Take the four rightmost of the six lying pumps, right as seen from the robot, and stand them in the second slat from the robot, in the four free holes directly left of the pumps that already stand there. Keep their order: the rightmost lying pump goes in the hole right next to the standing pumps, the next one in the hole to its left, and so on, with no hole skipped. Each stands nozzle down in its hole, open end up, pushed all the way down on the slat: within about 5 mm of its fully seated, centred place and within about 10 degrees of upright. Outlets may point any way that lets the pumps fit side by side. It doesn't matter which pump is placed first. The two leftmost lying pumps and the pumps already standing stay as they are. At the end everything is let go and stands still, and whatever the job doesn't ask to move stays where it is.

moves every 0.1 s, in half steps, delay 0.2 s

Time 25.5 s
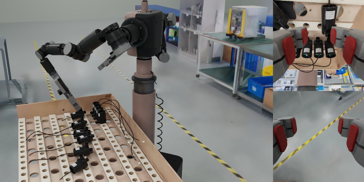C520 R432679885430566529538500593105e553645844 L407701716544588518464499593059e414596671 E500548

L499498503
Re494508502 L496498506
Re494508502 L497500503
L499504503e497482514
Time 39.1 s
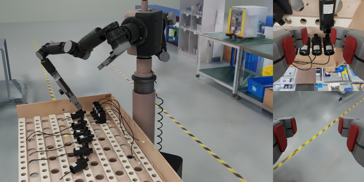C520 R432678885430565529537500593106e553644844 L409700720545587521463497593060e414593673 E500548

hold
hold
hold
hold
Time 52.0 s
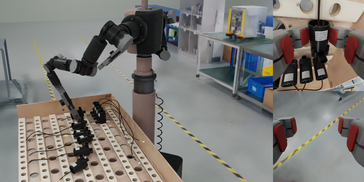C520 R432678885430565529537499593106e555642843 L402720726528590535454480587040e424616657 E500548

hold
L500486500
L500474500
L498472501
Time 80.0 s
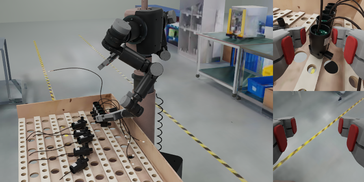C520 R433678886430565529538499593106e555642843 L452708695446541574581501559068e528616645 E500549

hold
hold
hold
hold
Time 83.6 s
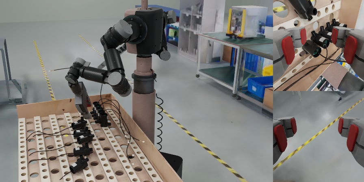C520 R432678885430565529537499593106e555642843 L430694685508574567492433574066e478616597 E500548

L476504495477488477500
L476504495475486478500
L476506495474484480500
L479506496475484482500e426484521
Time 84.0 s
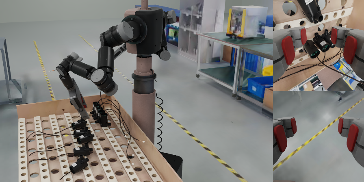C520 R432678885430565529537499593106e555642843 L425696684517582555474450582068e460612596 E500548

L479506496476484484500
L476506499475482487500
L475506498475480487500
L478506499477480488500
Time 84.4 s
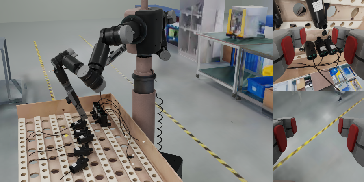C520 R432678885430565529537499593106e555642843 L421697683522588542457471585068e444609601 E500548

L478506500478482490500
L485504500484486494500
L486504502490488496500
L485506500488488497500
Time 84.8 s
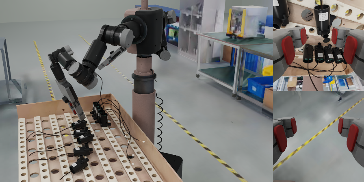C520 R433678886430565529538499593106e555642843 L416699682525592529443489581067e433608608 E500548

L486504502488488497500
L489504500489490496500
L494502501495494498500
L494502501
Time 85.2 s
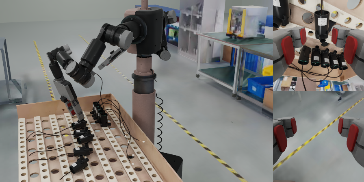C520 R433678886430565529538499593106e555642843 L414700682525594523436499576068e429608613 E500548

L493506499
L493506499
L494506501
L494504501
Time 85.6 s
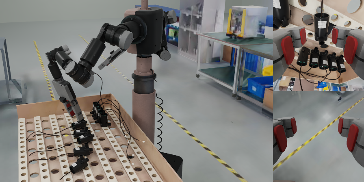C520 R433678886430565529538499593106e555642843 L412701681526594522434500575067e427608615 E500548

L496504500
L496504500
L496504500499500498500
L496502500
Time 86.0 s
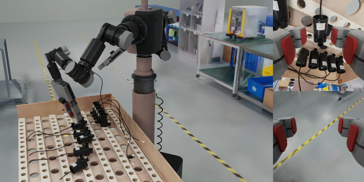C520 R433678886430565529538499593106e555642843 L411702681526594522434500575067e427609616 E500548

L496502500
L497502499
L497502499
L496504500
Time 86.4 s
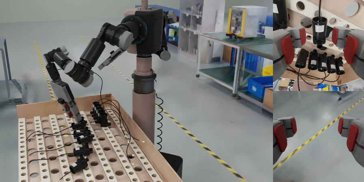C520 R433678886430565529538499593106e555642843 L410703681526594522434501575068e426609617 E500548

L496504500
L496502502498498501500
L498502501
L497502499
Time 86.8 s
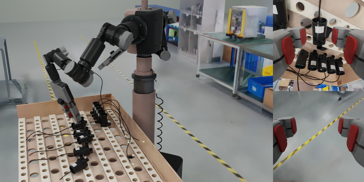C520 R433678886430565529538499593106e555642843 L410704681526594522434501575067e426609617 E500548

L496502500
hold
hold
hold
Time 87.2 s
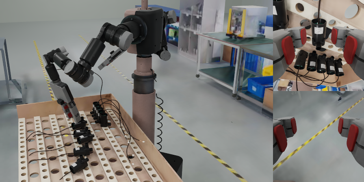C520 R433678886430565529538499593106e555642843 L409704681526594521433501575068e426609618 E500548

hold
hold
hold
hold
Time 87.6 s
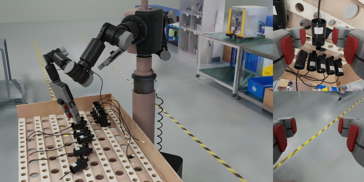C520 R433678886430565529538499593106e555642843 L409704681526594521433501575068e426609618 E500548

hold
hold
hold
hold
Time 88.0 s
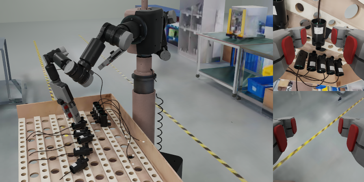C520 R433678886430565529538499593106e555642843 L409704681526594521433501575067e426609618 E500548

hold
hold
hold
hold
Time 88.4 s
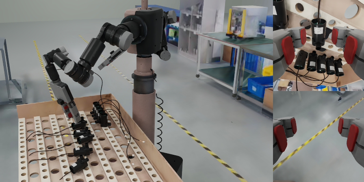C520 R433678886430565529538499593106e555642843 L409704681526594521433501575068e426609618 E500548

hold
hold
hold
hold
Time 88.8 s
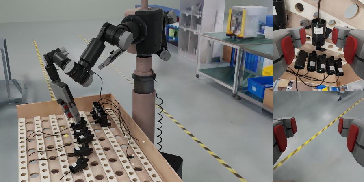C520 R433678886430565529538499593106e555642843 L409704681526594521433501575067e426609618 E500548

hold
hold
hold
hold
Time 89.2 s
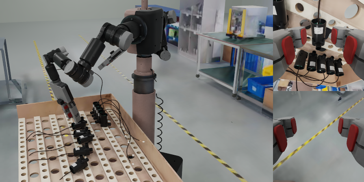C520 R433678886430565529538499593106e555642843 L409704681526594521433501575067e426609618 E500548

hold
hold
hold
hold
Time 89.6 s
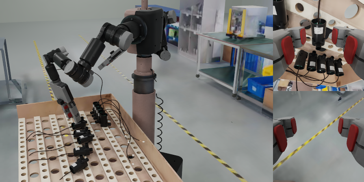C520 R433678886430565529538499593106e555642843 L409704681526594521433501575069e426609618 E500548

hold
hold
hold
hold
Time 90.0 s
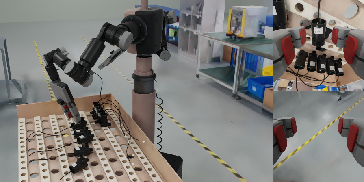C520 R433678886430565529538499593106e555642843 L409704681526594521433501575067e426609618 E500548

hold
hold
hold
hold
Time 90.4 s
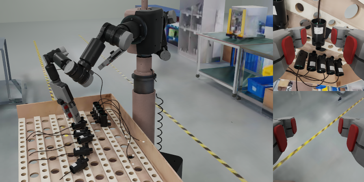C520 R433678886430565529538499593106e555642843 L409704681526594521433501575067e426609618 E500548

hold
hold
L503512501501500497500
L503522503502498495500
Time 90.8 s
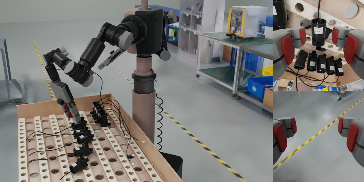C520 R433678886430565529538499593106e555642843 L409704681526594521433501575068e426609618 E500548

L503524503502498495500
L503520503502498495500
L504518505
L503516503
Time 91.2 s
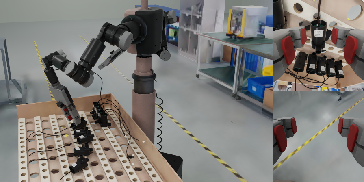C520 R433678886430565529538499593106e555642843 L409709681528593522433503574067e426610619 E500548

L505514502
L505514502501500497500
L503512503
L503510503
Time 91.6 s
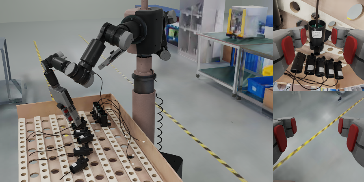C520 R433678886430565529538499593106e555642843 L409711683529593524433502574068e426611620 E500548

L503508501
L503508501
L501508502
L503508501
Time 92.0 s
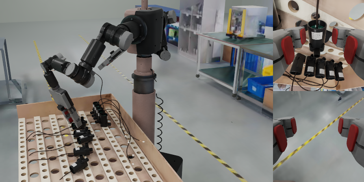C520 R433678886430565529538499593106e555642843 L410713683529593524433502574067e426612621 E500548

L503506503
L503506501
L501506502
L503506501
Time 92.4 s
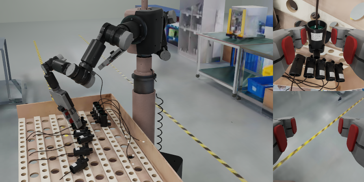C520 R433678886430565529538499593106e555642843 L410715683529593524433502574067e427613622 E500548

L503504501
L502504499
L500504500
L501504502
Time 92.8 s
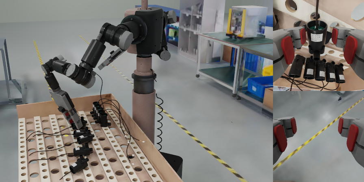C520 R433678886430565529538499593106e555642843 L410716684529593524433502574069e427613622 E500548

L503504501
L503504501
L501504502
L501504502
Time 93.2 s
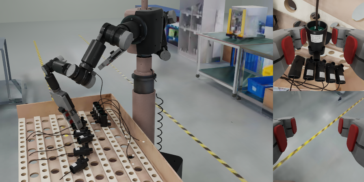C520 R433678886430565529538499593106e555642843 L410717684529593524433502574067e427614622 E500548

L503504501
L500504500
hold
hold
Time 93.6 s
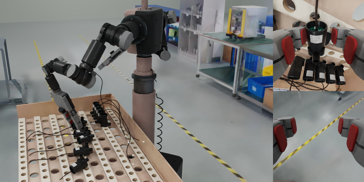C520 R433678886430565529538499593106e555642843 L411718684529593524433502574066e427614622 E500548

hold
hold
L502500499500500500473
L502500499500500500473
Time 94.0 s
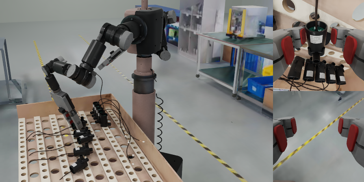C520 R433678886430565529538499593106e555642843 L410718684529593524433502574066e428614622 E500548

L502500499500500500505
hold
hold
hold
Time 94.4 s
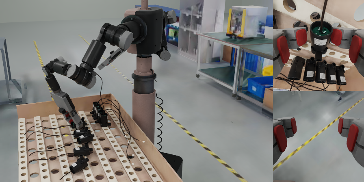C520 R433678886430565529538499593106e555642843 L411718684529592524433502574042e428614622 E500548

L500500500500500500510
hold
hold
hold
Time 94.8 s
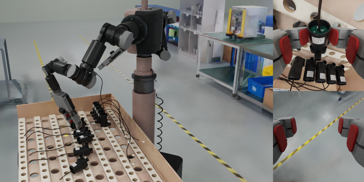C520 R433678886430565529538499593106e555642843 L411718684529592524433502574040e428614622 E500548

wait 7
L500488500
L500474500
L500472500
L498472501
L498472501
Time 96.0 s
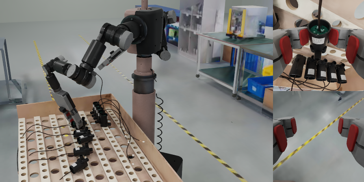C520 R433678886430565529538499593106e555642843 L412716684530592524433503574040e428614622 E500548

L498472501
L500484500
L500496500
hold
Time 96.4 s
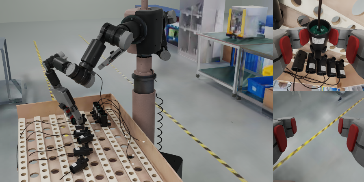C520 R433678886430565529538499593106e555642843 L412711684530592524433503574040e427612620 E500548

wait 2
L508492499506514498500
L518486497512530497500
L520488496514534498500
L522490495517534499500
